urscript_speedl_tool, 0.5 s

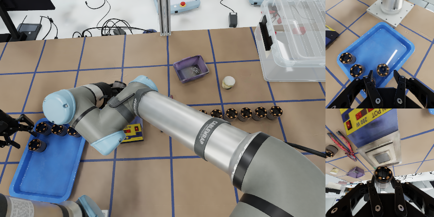R -204 604 366, 18 76 63, -96 0 28, 50. L -592 702 191, 23 93 -29, -77 0 -63, 70. Camera 793, -5 91 41, 100 6 0

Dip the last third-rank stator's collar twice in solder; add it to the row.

speedl(in_tool([0.033, 0.002, 0.040, 0.00, 0.00, 0.00]), a=5) # right
rq_move(224) # right
speedl(in_tool([0.000, 0.000, 0.000, 0.00, 0.00, 0.00]), a=5) # left
rq_move(52) # left
